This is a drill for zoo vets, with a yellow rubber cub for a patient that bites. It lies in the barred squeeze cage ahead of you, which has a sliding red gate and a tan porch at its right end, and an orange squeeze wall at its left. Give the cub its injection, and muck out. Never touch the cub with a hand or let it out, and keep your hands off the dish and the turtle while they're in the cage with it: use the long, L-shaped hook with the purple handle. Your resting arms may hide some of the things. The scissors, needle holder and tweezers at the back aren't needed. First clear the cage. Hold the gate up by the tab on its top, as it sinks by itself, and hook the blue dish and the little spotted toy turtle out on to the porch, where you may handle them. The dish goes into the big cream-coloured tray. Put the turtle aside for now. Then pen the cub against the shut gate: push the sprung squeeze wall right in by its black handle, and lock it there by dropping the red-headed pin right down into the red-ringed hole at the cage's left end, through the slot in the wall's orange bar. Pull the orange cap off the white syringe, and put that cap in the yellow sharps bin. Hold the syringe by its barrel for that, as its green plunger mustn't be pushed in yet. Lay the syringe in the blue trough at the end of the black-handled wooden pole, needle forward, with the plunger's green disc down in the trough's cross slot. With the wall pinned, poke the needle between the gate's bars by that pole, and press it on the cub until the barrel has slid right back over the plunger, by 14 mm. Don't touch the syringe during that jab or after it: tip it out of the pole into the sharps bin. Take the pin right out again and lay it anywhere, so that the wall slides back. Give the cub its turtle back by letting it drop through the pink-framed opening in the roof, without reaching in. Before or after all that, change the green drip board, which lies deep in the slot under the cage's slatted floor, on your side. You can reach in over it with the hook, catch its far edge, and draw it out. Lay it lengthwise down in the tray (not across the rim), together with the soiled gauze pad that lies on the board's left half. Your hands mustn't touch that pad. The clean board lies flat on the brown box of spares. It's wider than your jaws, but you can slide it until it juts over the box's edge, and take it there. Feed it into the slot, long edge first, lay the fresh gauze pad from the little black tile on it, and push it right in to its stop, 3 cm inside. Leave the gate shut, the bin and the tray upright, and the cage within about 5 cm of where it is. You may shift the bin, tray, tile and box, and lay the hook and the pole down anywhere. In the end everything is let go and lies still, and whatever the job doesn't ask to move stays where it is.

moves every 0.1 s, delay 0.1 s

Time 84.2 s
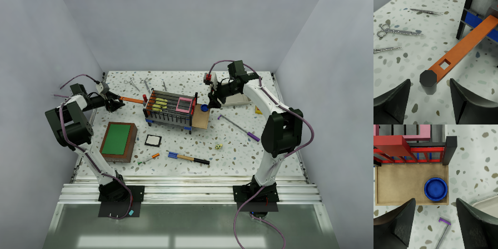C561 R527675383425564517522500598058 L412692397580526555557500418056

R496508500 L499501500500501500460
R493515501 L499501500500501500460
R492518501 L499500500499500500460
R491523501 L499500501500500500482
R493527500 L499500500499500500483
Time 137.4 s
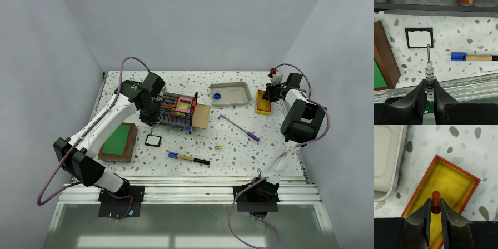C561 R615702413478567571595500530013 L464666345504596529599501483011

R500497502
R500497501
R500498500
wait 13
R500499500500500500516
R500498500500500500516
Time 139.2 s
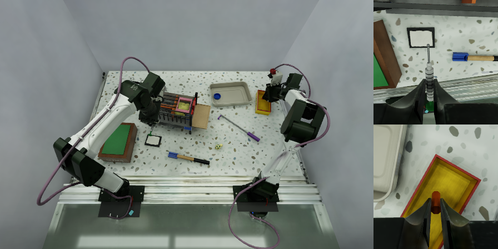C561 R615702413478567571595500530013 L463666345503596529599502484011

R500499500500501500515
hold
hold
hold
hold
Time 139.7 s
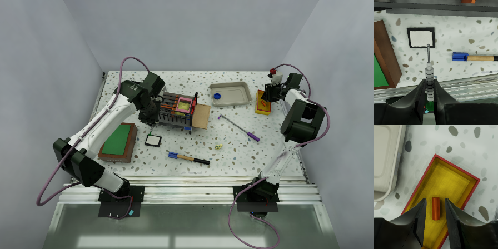C561 R615702413479567571596499529027 L463666345503596529599501484011

hold
R499498500
R501484495
R502468490
R491463482500497501515
R480459476501494501515
R474464477502492501512
R464480473501489502500
R458494472499487502500
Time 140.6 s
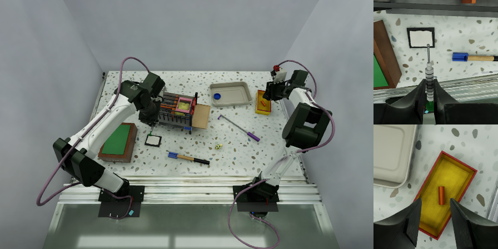C561 R613691407478566572595499530041 L463666345503596529599501484011

R451502469498485503500
R448501471499484502500
R448496472501484502500
R451494472503484502500
R452494472503484502500
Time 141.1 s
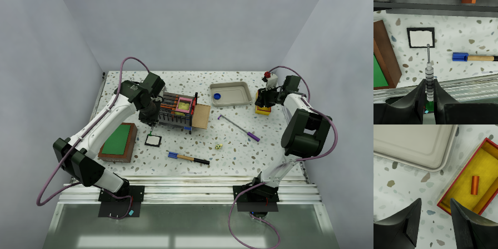C561 R598692395469568566591502541041 L463666345503596529599501484011

R453496473504484502500
R453496475505484502500
R453496475505484502500
R453495476505485502500
R454495476505485502500
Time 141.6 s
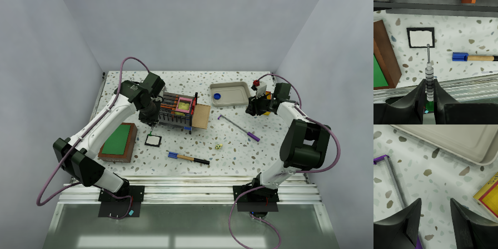C561 R581693382458568560584504554041 L463666345503596529599501484011

R454495475505485502500
R454495474505485502500
R454496474505485503500
R455495474505486503500
R455495473504486504500
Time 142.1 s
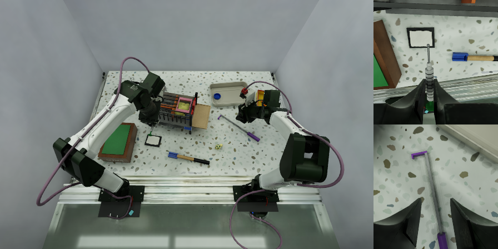C561 R567692373450566556576503565041 L463666345503596529599501484011

R456495473504487504500
R455496472503487504500
R455496471503488504500
R456497470502488505500
R458498470502489505500
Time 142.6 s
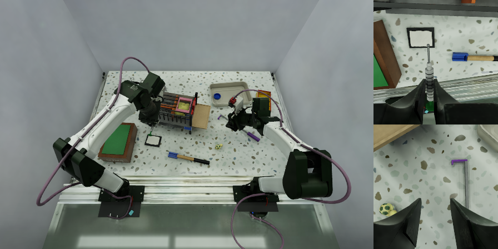C561 R550691360439562549564501577041 L463666345503596529599501484011

R459499471502490504500
R459500471502490504500
R471499481501493503500
R473501483501494503500
R472502482501494502500
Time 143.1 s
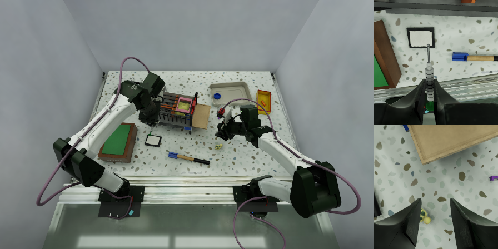C561 R537690350431559542554502584041 L463666345503596529599501484011

R465505475502491502500
R460506471502489502500
R462506474502490503500
R463506476502491503500
R463508475502491503500
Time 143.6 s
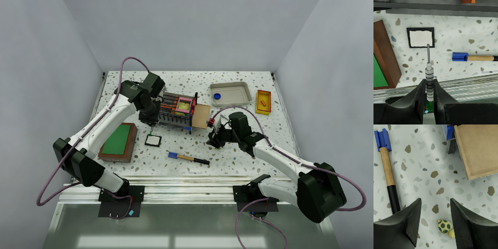C561 R523693338425557532541502591041 L463666345503596529599501484011

R463510475503491503500
R465511476503492502500
R474510485502495501500
R478509489501496501500
R482509491501497501500
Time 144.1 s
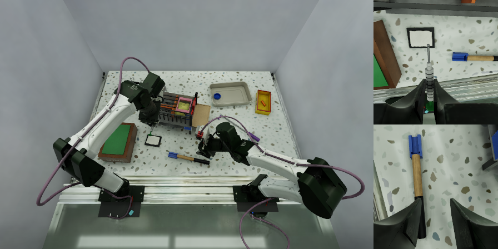C561 R512695328420555524530501595041 L463666345503596529599501484011

R483510489501497501500
R484511488500496500500
R487510491
R489509494500498500500
R490508494501498500500
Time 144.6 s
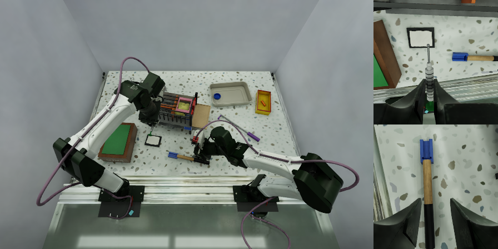C561 R507697324419554521526500597041 L463666345503596529599501484011

R490508493
R490509493500497500500
R491509493
R493508496
R495507496
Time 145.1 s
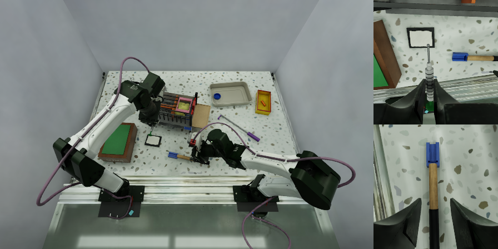C561 R504698322418554520523500597041 L463666345503596529599501484011

R496506498
R497506498
R498507498
R498507498
R498506498
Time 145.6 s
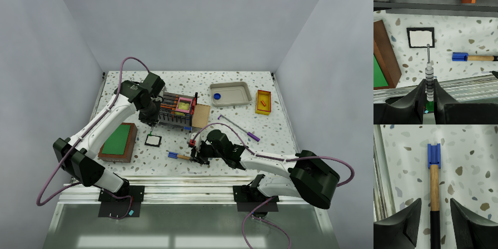C561 R504699322418554519523500597041 L463666345503596529599501484011

R499503499
hold
hold
hold
hold
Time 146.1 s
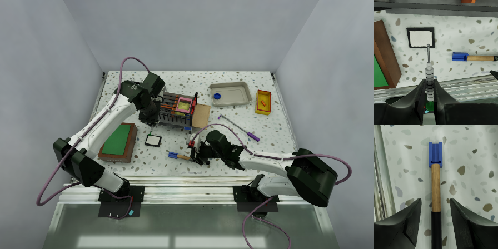C561 R504699321418554519523500597041 L463666345503596529599501484011

hold
R498509500
R496516501
R496519501
R495517501
R494510503
R492506504502500503500
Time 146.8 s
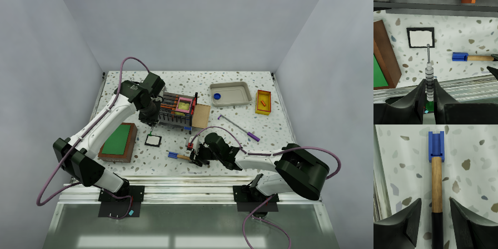C561 R503706321419556518522501597041 L463666345503596529599501484011

R494505503
R495505502
R495504502
R495506501
R496507501
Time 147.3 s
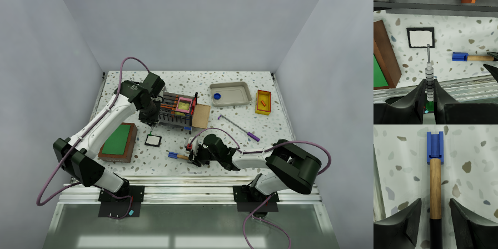C561 R502709322418555518522501597041 L463666345503596529599501484011

R497505501
R498501501
hold
hold
hold
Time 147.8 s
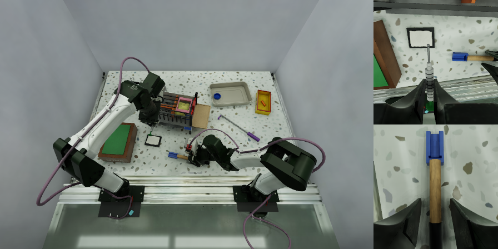C561 R501711322418554519522500597041 L463666345503596529599501484011

R499500500500500500460
R499500500500500500460
R500500500500500500471
R500500500500500500485
R500500499500500500485
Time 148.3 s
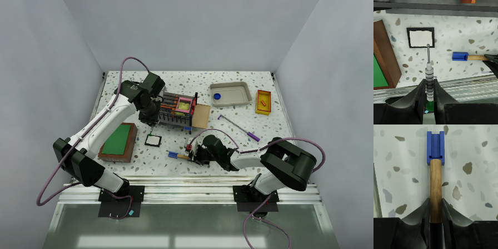C561 R501711322418554519523500597016 L463666345503596529599501484011

R500500500500500500485
R500500500
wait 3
R500485500 L503501499500493500490
R500470499 L506503498501486500491
R500470499 L505503498501486500491
R495457502501502501490 L505505498502483501491
R491451504501504501490 L504507498502480501491
R493458503501504500490 L502506499502482502491
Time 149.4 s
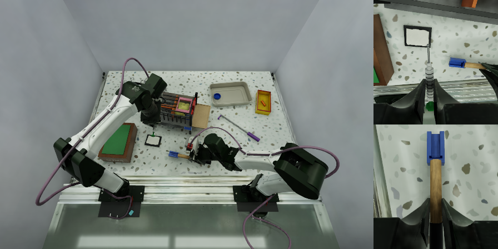C561 R502704321418555519523500597016 L465667344501595530600500496011

R490462503501511501490 L503506500502480502491
R488470502500519501490 L503506501503478502491
R484474502499525500490 L503508500503474502491
R482469506500530502490 L503509499502472503491
R481463512502533504490 L502511498502471504491
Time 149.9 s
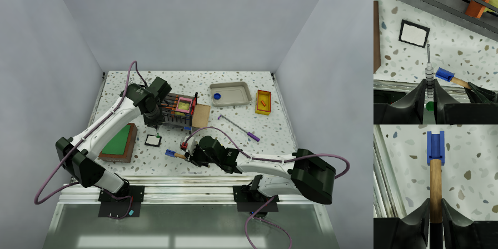C561 R498696317422556528534501594016 L468668344495595532598498520011

R482464514502535504490 L501511498501471504491
R485468513502534503490 L499509497501472504491
R488474513502532502490 L498507498501474504491
R493478513502529502490 L497505498502478504491
R498482513502522502490 L496503499502484505491
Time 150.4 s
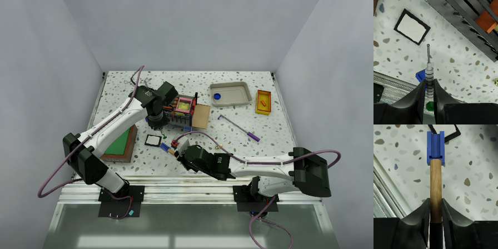C561 R489688317435554553563501577016 L470671342485594529586498550011

R499482512502519502490 L496501500502490504491
R498482510502516502490 L495500501501494504491
R495480507503515502490 L495500501500497505491
R493479506503514502490 L494500500500498505491
R494480506503515501490 L494500500500499505491
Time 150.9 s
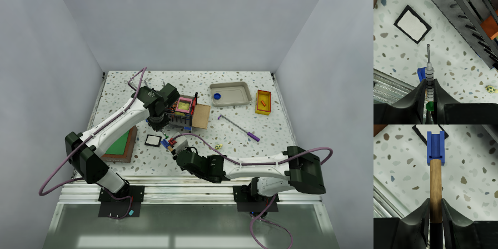C561 R488686317443554562574501567016 L470672342482594529582498557011

R495481507503514501490 L496498501501500504491
R498483507503511501490 L498497501
R501486507503508501490 L500497501
R503487508502506501490
R501487507502505501490
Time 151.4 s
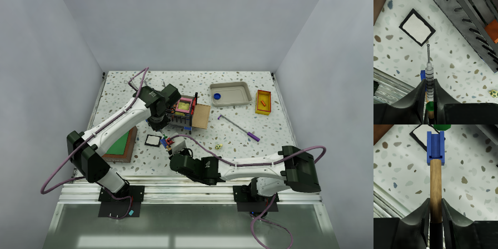C561 R487684317448553567580501560016 L469671342478593530582501557011

R500487507503504501490
R500486507503504501490
R499487507503503501490
R500490505
R501495503
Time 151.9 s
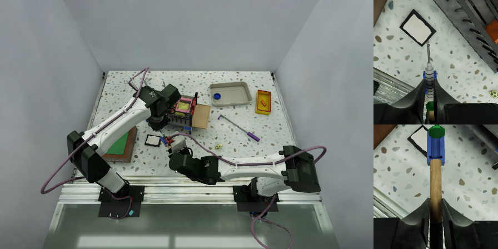C561 R486682318450552570582501558016 L469671342478593530582501557011

R502499501
hold
hold
hold
hold
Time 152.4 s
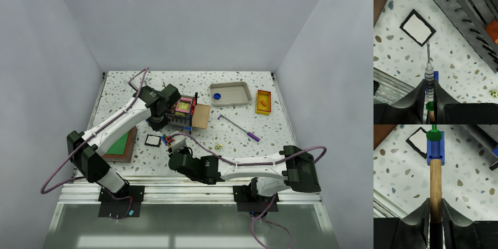C561 R487681319451551570582500557016 L469671342478593530582501557011

L501506500
L501511500
L501513500
L499516499
L498516498
L497516499499500499491
L497515499
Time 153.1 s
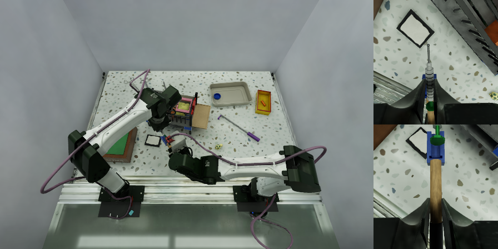C561 R487681319451551570582500557016 L470674343478593530582500557011

L497515499
L498512498
L498509498
L497506497
L496504497
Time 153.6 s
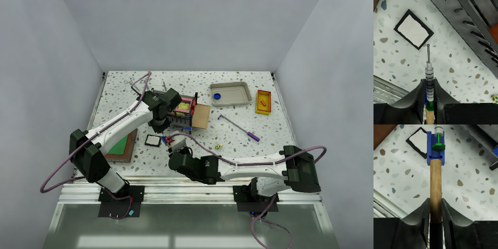C561 R487681319451551570582500557016 L470678343479593530582500557011

L496504496
L496504496
L496504496
L497503496
L498500497
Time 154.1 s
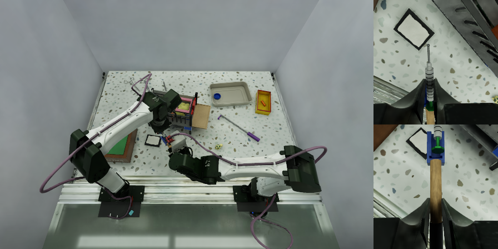C561 R487681319451551570582500557016 L470679342478593529582501557011

L499498499
hold
hold
hold
hold
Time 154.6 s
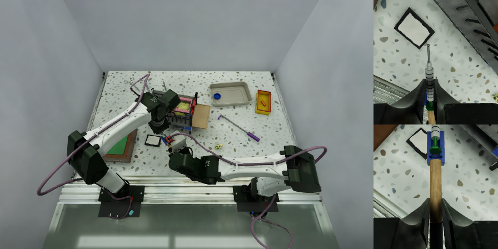C561 R487681319451551570582500557016 L469678342480593530582500557011

hold
L501503499
L502504497
L503505497
L504505496
L504503498
L503502498
L503501498
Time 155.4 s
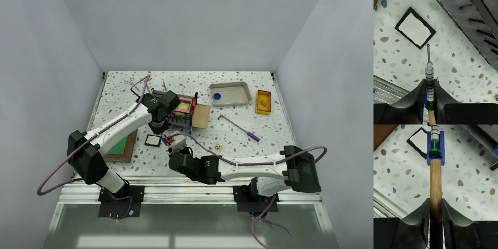C561 R487681319451551570582500557016 L469680342479593529582500557011

L503501498
L503501498
L503500498
L503500498
L502500499
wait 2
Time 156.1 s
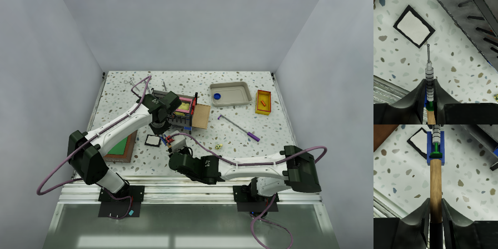C561 R487681319450551570582500557016 L470680341480593529582500557011

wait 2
L499502500
L498503501
L497505501
L497506500
L497505500
